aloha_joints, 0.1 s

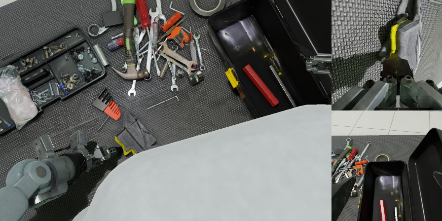R joints -127 65 69 135 34 -26 -23, 293 -342 375, 77 19 -60, 23 -97 0, 101. L joints 64 -37 28 -84 -98 24 6, 200 136 32, 11 -65 -75, 18 -73 66, 0. Camera 98 32 1186, 15 -4 -99, -27 -96 0
[1.120, -0.647, 0.497, -1.473, -1.707, 0.427, 0.109, 0.00, -2.217, 1.134, 1.212, 2.352, 0.589, -0.454, -0.394, 1.00]

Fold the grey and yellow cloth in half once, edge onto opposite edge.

[1.132, -0.599, 0.485, -1.572, -1.751, 0.420, 0.013, 0.00, -2.217, 1.134, 1.212, 2.352, 0.589, -0.454, -0.394, 1.00]
